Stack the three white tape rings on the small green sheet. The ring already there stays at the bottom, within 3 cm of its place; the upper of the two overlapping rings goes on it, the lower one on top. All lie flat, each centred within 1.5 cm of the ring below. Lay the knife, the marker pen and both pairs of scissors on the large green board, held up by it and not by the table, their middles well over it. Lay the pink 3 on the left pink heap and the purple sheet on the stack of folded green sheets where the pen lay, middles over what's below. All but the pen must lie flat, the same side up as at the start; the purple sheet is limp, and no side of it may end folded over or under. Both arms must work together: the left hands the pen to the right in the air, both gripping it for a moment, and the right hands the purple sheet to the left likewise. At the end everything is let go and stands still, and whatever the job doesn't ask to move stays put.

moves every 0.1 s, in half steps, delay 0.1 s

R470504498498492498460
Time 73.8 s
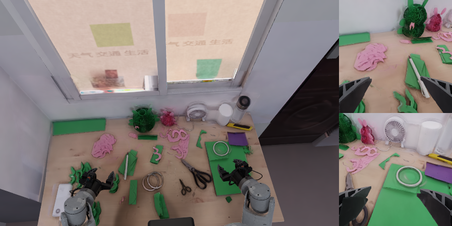C561 R569785339471559575594504533079e569770218 L420785331519559578598497479079e435769209

R440508495496484498460
R448506495496486498460
R450506493492478496474
R438508493490468493487
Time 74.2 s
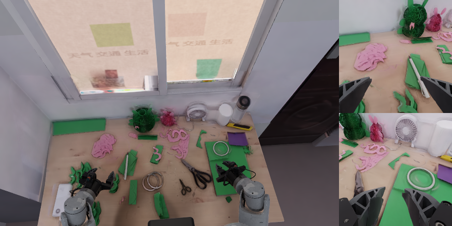C561 R559786338465562570591504542028e572769220 L420785331519559578598497479079e435769209

R432508496492462492500
R428510494492462492500
R430508494493462490500
R428508494493462490500
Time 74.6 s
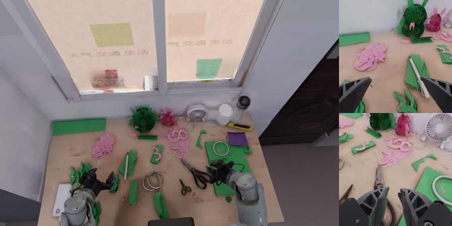C561 R545788336452568555577503564021e584767227 L420785331519559578598497479079e435769209

R430508496493464488500
R428508496495462488500
R428506498497462488500
R430506498497462488500
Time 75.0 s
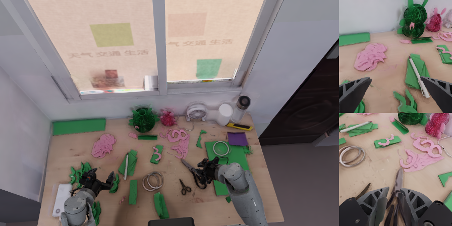C561 R530790335445575537557501582021e593764242 L420785331519559578598497479079e435769209

R430506496497462488500
R432506498499462488500
R432506498499462488500
R432504500501464486500
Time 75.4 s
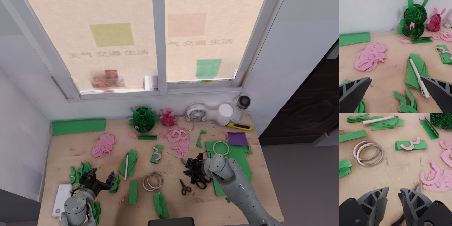C561 R516792333443580519532500595021e595761260 L420785331519559578598497479079e435769209

R436502501503464486500
R438502499501462488500
R444504499503462488500
R448502501505462488500
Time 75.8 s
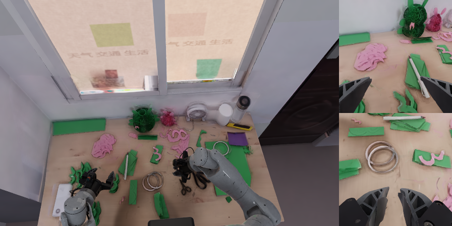C561 R503793332448585504505499600021e591757277 L420785331519559578598497479079e435769209

R452502499505464486500e472460579
R454502502505464486500e472454579
R462502504507462486500
R462502502507462488500
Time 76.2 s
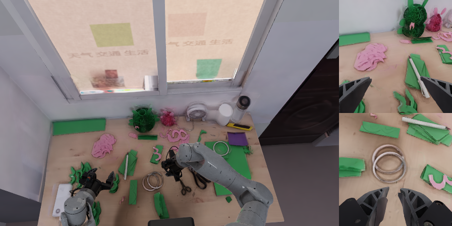C561 R493794331457590493478497598021e584751292 L420785331519559578598497479079e435769209

R464502500507464488500
R466502500507464488500e463454554
R468502500509464490500e467448552
R474502507513464489500
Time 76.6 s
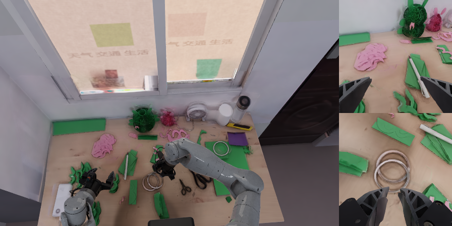C561 R486795330466593486452496588021e575745302 L420785331519559578598497479079e435769209

R474502503511464491500
R474502501511462491500
R476502501511464491500e464452534
R478502501510464493500e468446532
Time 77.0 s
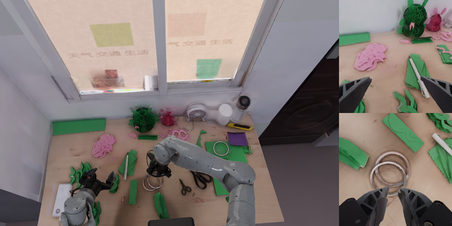C561 R480796330476596485430493571021e567739309 L420785331519559578598497479079e435769209

R486502507514464493500
R482502503512464493500
R482502501512464495500e469462518
R484500501512466497500e475454519
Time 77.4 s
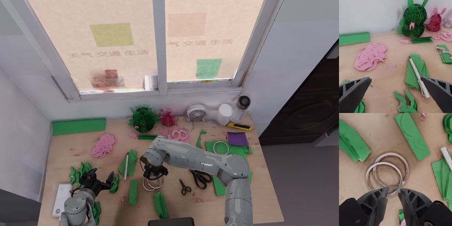C561 R476796330484598488413492549021e561731313 L420785331519559578598497479079e435769209

R496500506510480495500
R494500502508482496500
R492502502508476498500
R490502501508476498500e485462511
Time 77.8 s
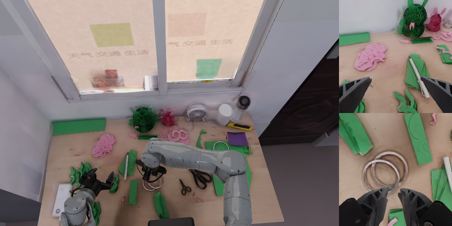C561 R474797330488599492406491532021e558725316 L420785331519559578598497479079e435769209

R490500501508480498500e485456511
R496498506508482498500
R494500502506486500500
R496502502504494500500
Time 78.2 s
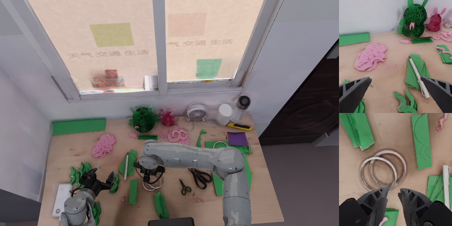C561 R473797330489599495402490518021e556720317 L420785331519559578598497479079e435769209

Re494484504
Re496486504
hold
hold
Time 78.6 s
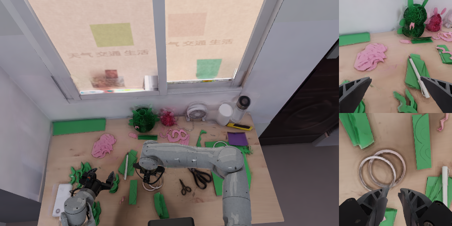C561 R472797330489599496402490516021e555718317 L420785331519559578598497479079e435769209

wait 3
R496522492
R493546484500498498500
R495552480
R495546482
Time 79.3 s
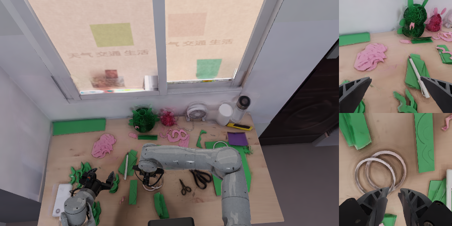C561 R471802328490599497402490515021e553720317 L420785331519559578598497479079e435769209

R497534490
R498526492e492502500
R498522496e494500500
R500522498500498500500
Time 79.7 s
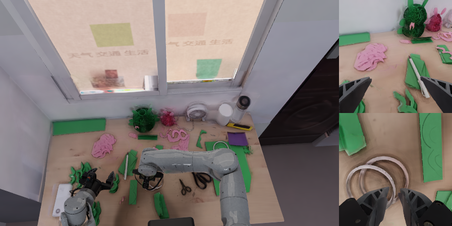C561 R470809326490599496402490515021e552723317 L420785331519559578598497479079e435769209

R500514500
R502506498
R500500500500500500479
R498502500500500500479
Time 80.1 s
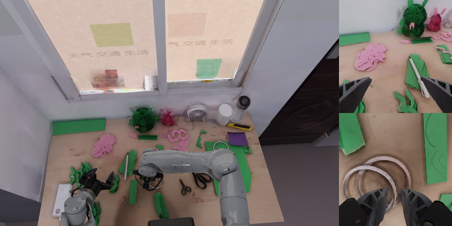C561 R471811326490599496401490514014e551723316 L420785331519559578598497479079e435769209

R500502500500500500492
hold
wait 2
R500480500
R500458500
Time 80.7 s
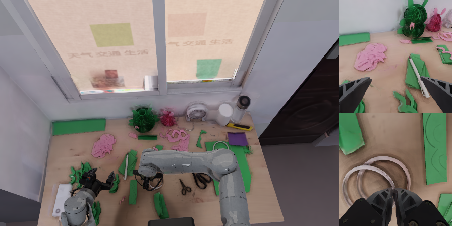C561 R471811326490599496401491514004e551723317 L420785331519559578598497479079e435769209

R496436502
R496428504
R498452504
R498482504
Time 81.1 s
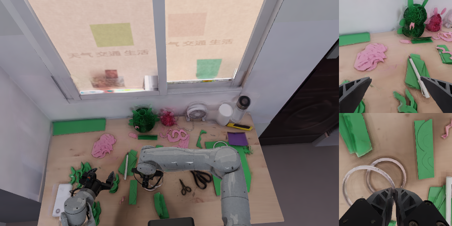C561 R471800326490599496401491514004e553719317 L420785331519559578598497479079e435769209

hold
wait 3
R525498513
R553498527500504498497
R566498536500506498497
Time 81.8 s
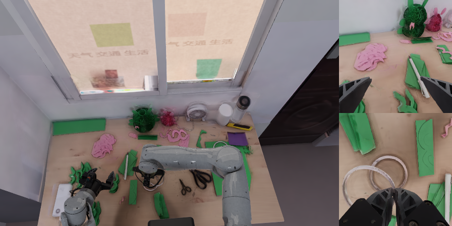C561 R474799328490599496401491514004e556717317 L420785331519559578598497479079e435769209

R566498534500504498497
R566498534500504498497
R541500522e526478497
R541500522502504498497e526478497
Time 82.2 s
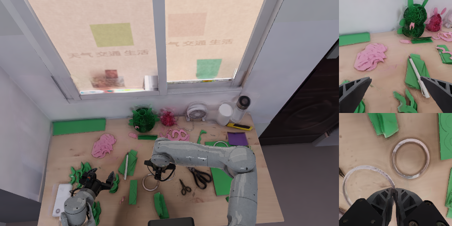C561 R486798334491600496402492518004e566716316 L420785331519559578598497479079e435769209

R557498529
R568498534502504496497
R543500522
R541500522500502498497
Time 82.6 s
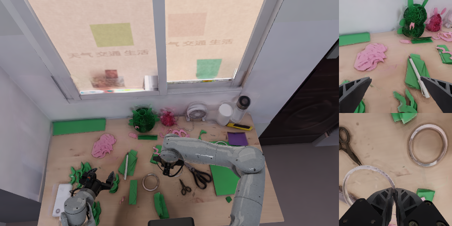C561 R497798339493600497402493520004e573712315 L420785331519559578598497479079e435769209

R555500529500504498497
R568498538502506498497
R543498522
R543500522500504498497
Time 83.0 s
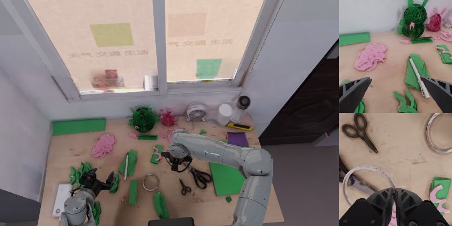C561 R507798344494600497403495522004e579711312 L420785331519559578598497479079e435769209

R555500529
R568500536502506498497
R543500524
R543500522500504498497
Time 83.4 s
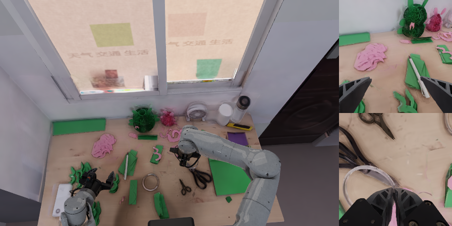C561 R518798349495600498403496524004e584710310 L420785331519559578598497479079e435769209

R555498529e521486489
R568498536502506498497
R545498522
R543500522502504498497
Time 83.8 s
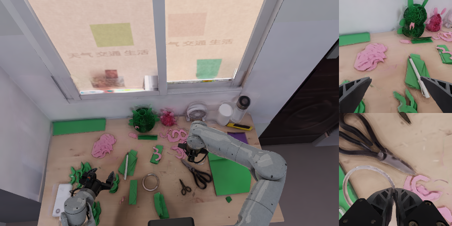C561 R528798355496600498404497527004e588709308 L420785331519559578598497479079e435769209

R555498529
R568498536500506496497
R543500522
R543500522
